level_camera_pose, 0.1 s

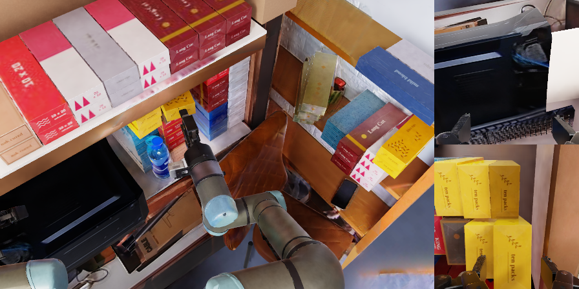R -93 830 632, -35 0 94, 0 -100 0, 62. L -503 812 319, -22 88 42, -90 -2 -43, 88. Camera 1235, 0 84 55, 100 0 0
R477708408465500594500400500062 L374703330478588542410498457088

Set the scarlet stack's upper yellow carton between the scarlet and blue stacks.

R473708417465500594500400500062
